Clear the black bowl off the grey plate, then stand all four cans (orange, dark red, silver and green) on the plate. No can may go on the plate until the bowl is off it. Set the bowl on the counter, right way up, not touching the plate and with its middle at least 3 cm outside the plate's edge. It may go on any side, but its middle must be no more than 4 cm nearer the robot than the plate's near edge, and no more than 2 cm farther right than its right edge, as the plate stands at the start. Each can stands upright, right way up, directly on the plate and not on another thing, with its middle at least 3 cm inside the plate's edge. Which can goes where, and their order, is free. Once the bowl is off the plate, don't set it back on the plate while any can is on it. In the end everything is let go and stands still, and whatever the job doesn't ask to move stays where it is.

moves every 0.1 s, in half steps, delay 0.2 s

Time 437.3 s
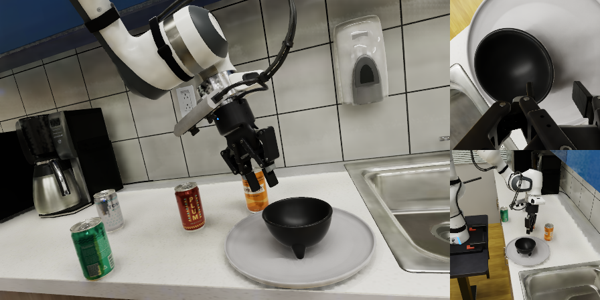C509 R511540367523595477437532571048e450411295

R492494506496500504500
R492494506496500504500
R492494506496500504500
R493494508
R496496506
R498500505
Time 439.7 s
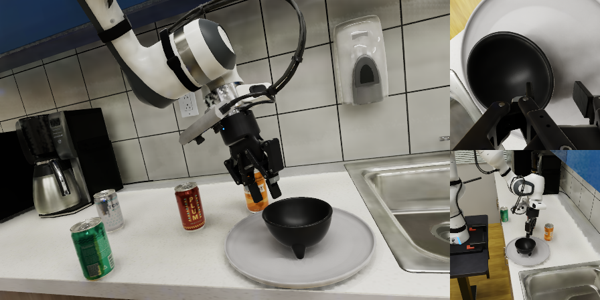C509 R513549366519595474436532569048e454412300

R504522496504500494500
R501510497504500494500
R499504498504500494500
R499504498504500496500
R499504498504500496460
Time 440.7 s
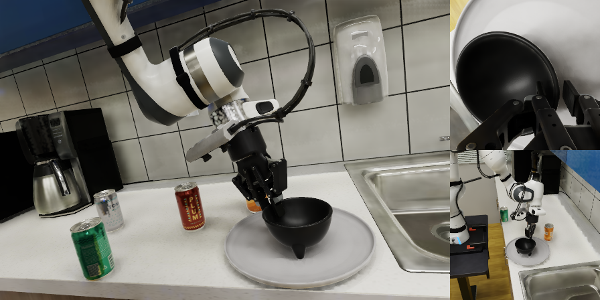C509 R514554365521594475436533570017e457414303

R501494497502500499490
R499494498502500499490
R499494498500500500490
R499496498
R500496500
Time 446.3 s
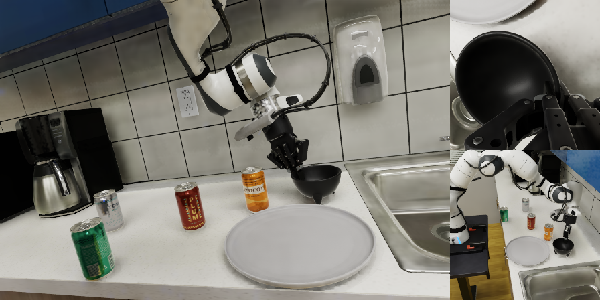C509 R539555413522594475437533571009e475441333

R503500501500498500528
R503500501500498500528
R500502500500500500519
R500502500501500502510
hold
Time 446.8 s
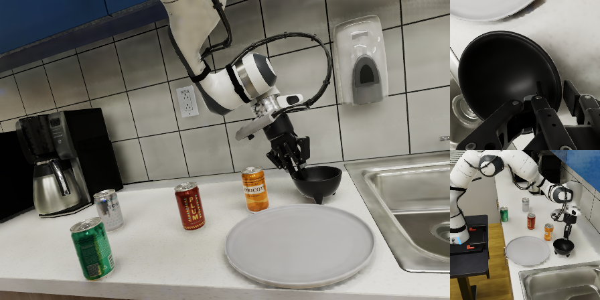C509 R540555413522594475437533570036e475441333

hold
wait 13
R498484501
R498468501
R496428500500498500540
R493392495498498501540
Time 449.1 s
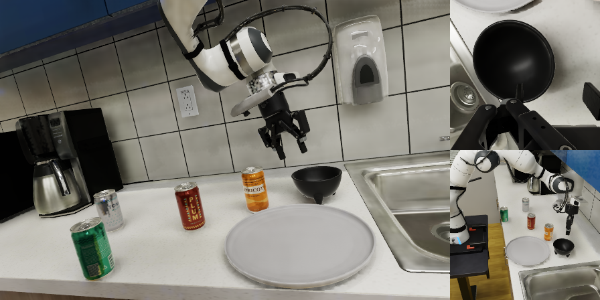C509 R534537416516597483427523564076e471432326

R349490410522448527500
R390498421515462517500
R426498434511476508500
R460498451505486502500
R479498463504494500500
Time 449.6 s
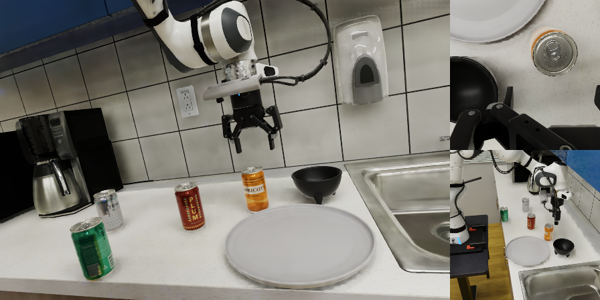C509 R511533408500600498409500541087e464419312

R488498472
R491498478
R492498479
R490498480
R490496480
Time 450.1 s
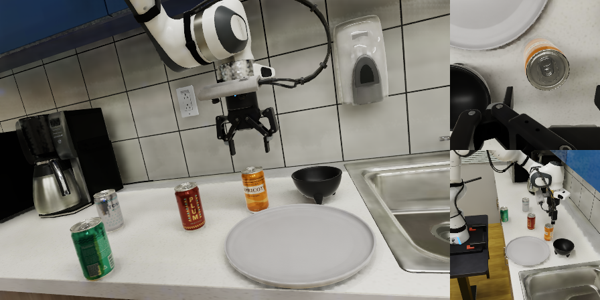C509 R509533406499600500408499539087e461417308

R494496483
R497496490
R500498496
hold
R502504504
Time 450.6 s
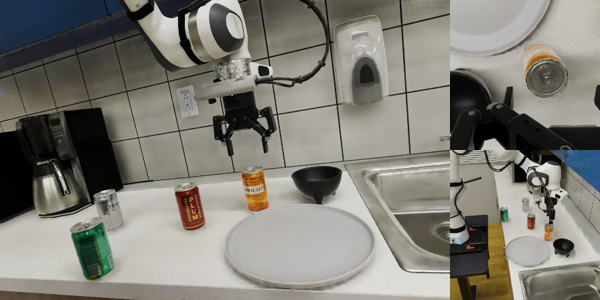C509 R508532403500600500408500539087e459416306

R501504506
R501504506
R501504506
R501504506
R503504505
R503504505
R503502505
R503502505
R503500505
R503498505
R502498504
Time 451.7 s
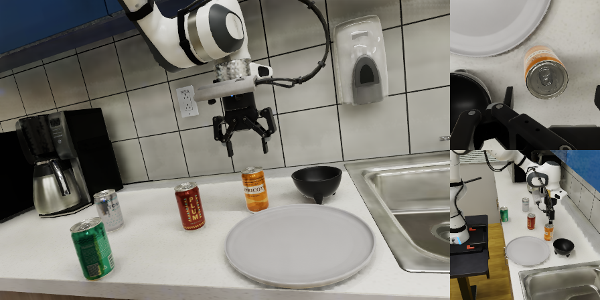C509 R508533403500600500408500539087e459416306

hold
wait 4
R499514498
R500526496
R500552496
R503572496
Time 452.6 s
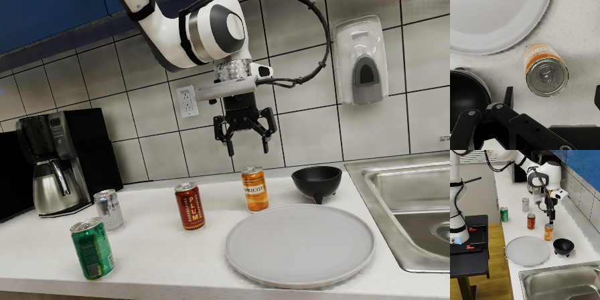C509 R508534404499600500408499539087e461417307

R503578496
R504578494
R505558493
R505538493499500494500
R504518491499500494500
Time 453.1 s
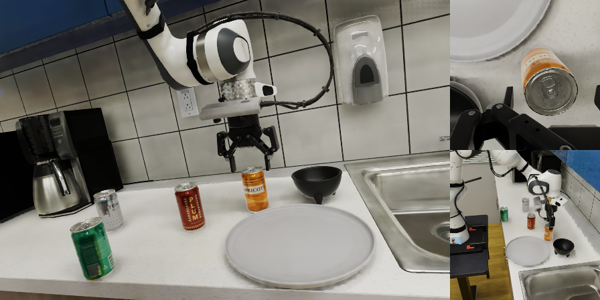C509 R508546404497600500408497539087e464419311

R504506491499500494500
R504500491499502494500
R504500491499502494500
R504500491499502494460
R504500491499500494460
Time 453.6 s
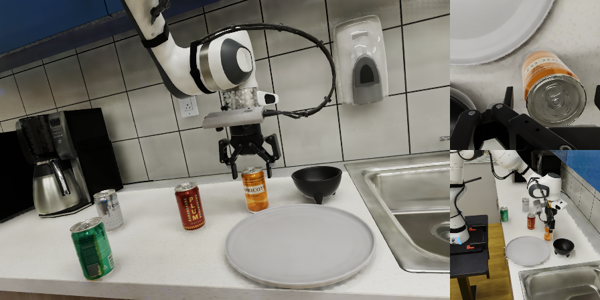C509 R508548404497600500408497538087e466421313

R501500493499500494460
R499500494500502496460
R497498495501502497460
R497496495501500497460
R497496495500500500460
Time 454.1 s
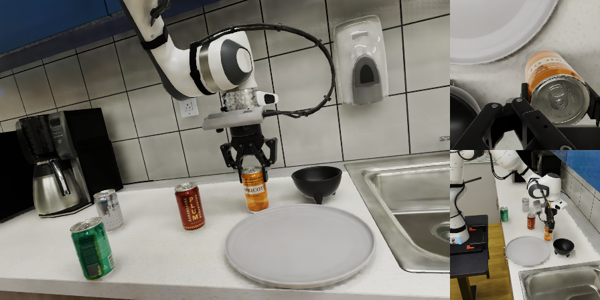C509 R509549404499600500408500539058e465421313

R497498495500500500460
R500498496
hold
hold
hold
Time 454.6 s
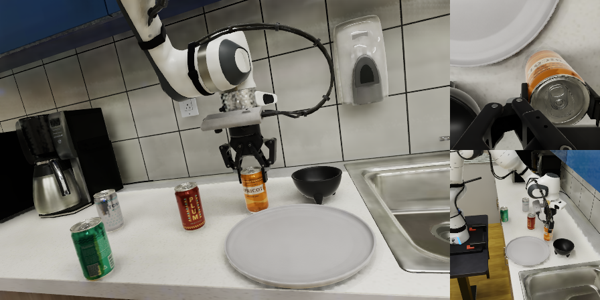C509 R508549403500600500408500539058e465420312

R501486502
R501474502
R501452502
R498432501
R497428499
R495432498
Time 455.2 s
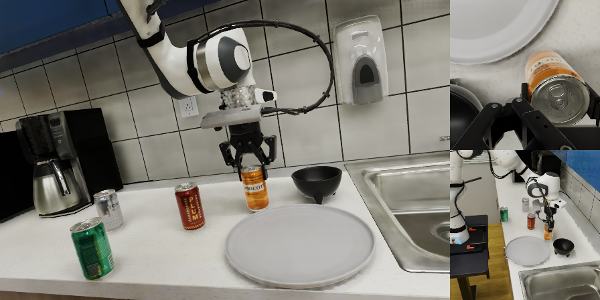C509 R509545403501600501408501539058e463419311

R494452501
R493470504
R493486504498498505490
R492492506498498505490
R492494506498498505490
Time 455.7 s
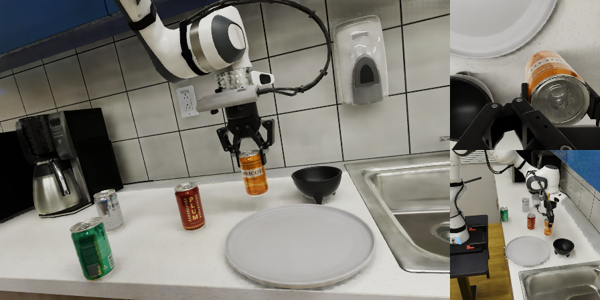C509 R509538403502600501408502540058e460417307

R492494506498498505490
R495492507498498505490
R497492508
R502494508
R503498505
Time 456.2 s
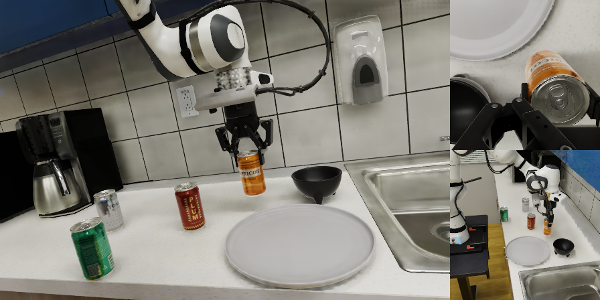C509 R508537403500600500408501540058e460416307

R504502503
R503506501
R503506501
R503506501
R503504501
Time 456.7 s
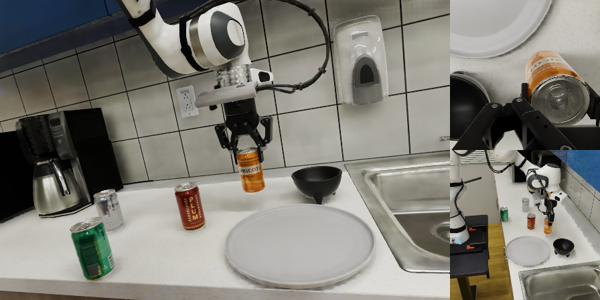C509 R508536403500600500408500539058e460417308

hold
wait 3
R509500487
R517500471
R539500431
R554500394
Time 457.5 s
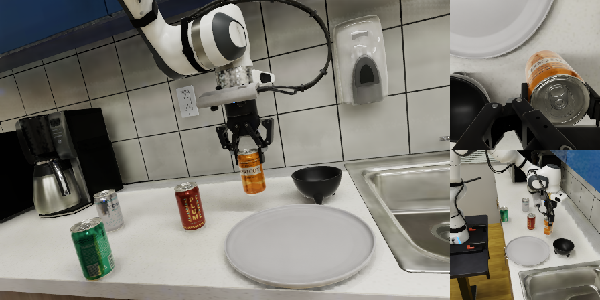C509 R509537403500600500408500539058e461416307

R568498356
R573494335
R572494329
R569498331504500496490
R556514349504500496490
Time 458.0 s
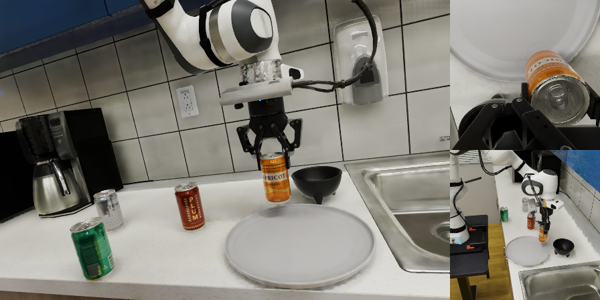C509 R524538382497600498408498539058e461415301

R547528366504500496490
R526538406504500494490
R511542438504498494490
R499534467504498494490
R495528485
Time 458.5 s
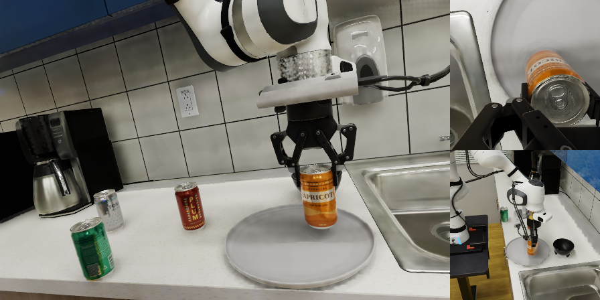C509 R534543359498600498408499539058e461413295

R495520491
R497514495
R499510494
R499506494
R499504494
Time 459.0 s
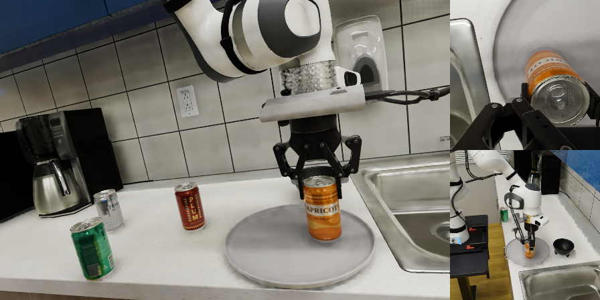C509 R534546358498600499408499539058e461413295

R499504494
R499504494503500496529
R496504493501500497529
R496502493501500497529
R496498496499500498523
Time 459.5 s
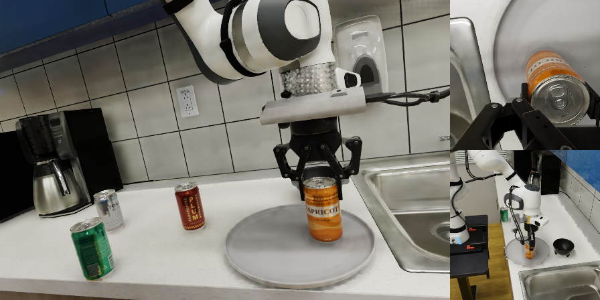C509 R534547358499600500408499539064e461413295

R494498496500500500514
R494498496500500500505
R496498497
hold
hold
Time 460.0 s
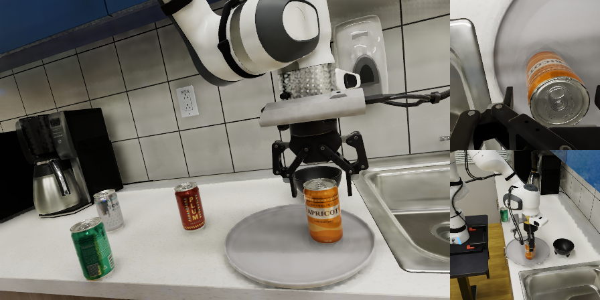C509 R534547357500600500408500539087e461413295

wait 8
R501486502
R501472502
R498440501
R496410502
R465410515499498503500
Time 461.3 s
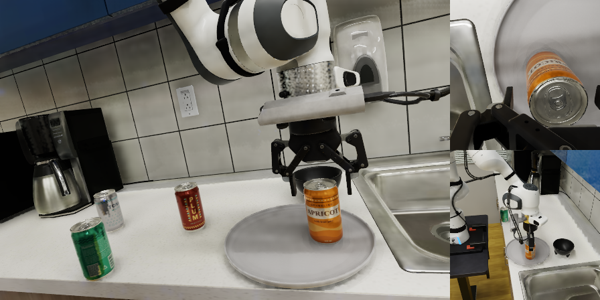C509 R534545357501600501408500539087e459412293

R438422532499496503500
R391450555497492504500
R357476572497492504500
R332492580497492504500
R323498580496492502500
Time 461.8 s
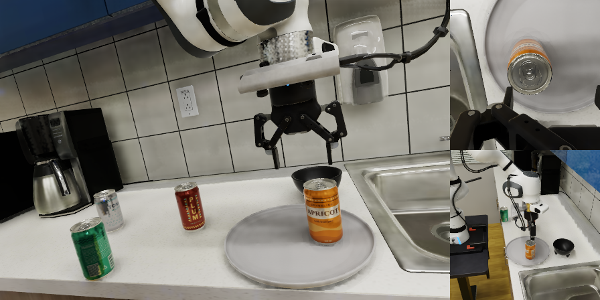C509 R524533365501600501406500534087e450410290

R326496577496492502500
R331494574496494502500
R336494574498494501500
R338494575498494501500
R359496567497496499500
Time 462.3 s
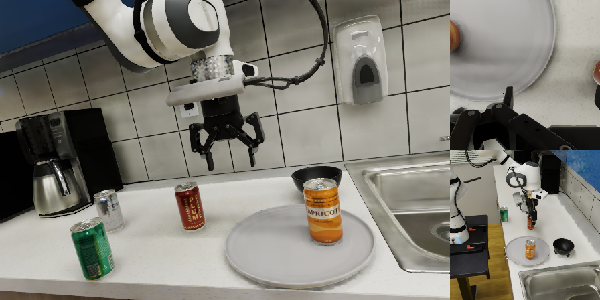C509 R491533382500600501403500526087e443409289

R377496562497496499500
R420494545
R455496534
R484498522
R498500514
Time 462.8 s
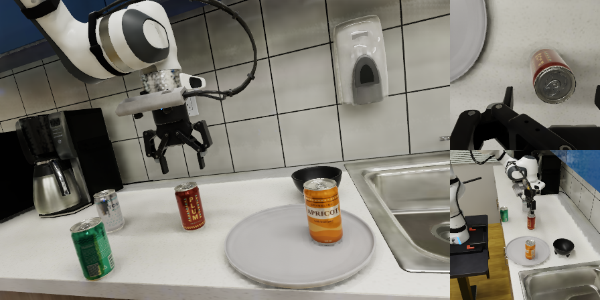C509 R468533392501600501402500520087e440409290

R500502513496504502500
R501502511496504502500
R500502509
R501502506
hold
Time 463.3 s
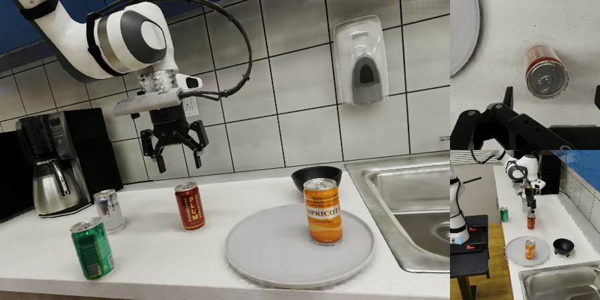C509 R468533393500600501402500522087e440409291

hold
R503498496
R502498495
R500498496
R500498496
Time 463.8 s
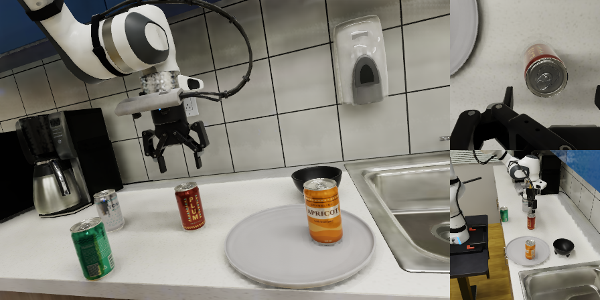C509 R468533394500600500403500522087e441409293

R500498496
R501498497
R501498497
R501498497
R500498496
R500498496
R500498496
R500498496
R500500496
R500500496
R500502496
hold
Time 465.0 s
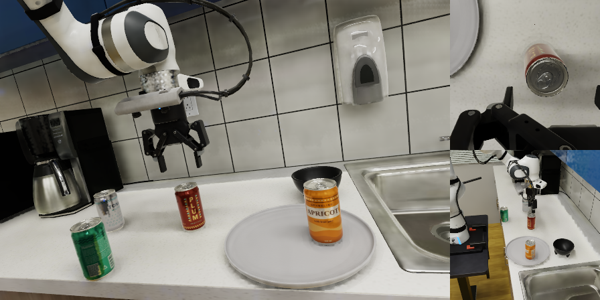C509 R468533394500600500403500522087e441409293

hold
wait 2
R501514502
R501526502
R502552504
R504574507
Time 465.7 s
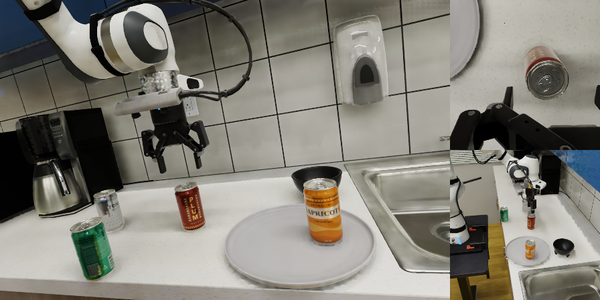C509 R468533392500600499403500522087e441410293

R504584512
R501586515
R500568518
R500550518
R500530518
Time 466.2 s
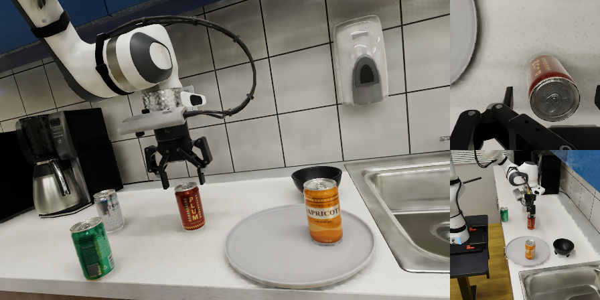C509 R468544391500600499402501521087e444410297

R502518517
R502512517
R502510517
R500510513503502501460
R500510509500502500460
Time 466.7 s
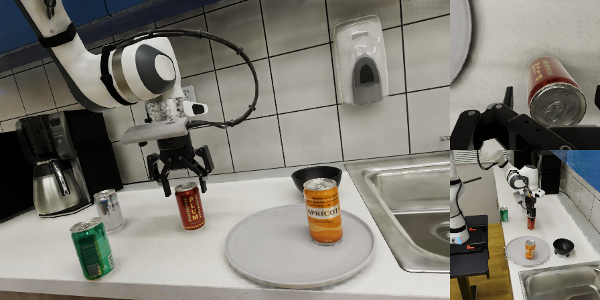C509 R468547392500600500402500522087e446411300

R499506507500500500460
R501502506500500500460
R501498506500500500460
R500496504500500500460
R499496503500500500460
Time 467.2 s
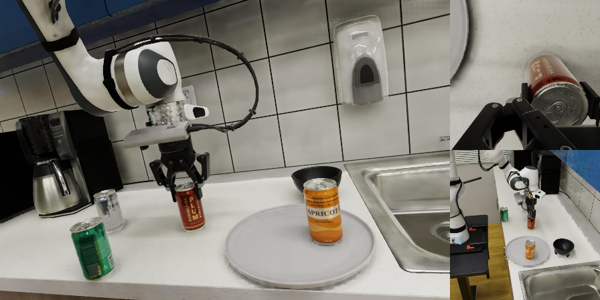C509 R468549393500600500403500522058e447412301

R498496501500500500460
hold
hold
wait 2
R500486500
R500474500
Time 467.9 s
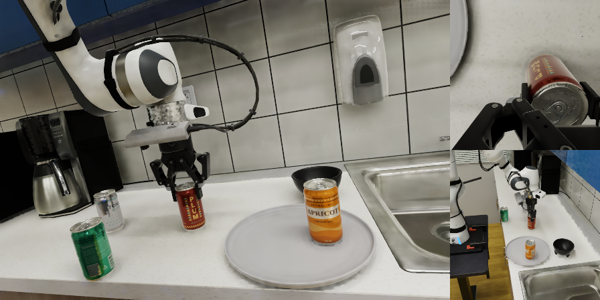C509 R468549393500600500402500522058e447412301

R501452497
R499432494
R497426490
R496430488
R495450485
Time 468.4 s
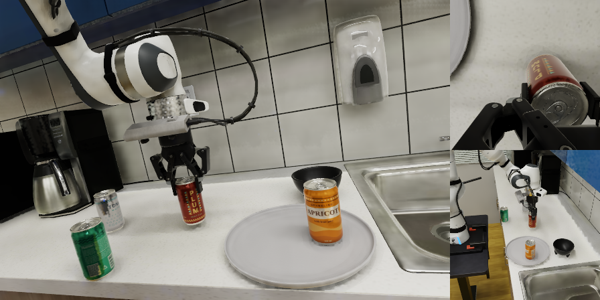C509 R469543395501600500403501523058e446411300

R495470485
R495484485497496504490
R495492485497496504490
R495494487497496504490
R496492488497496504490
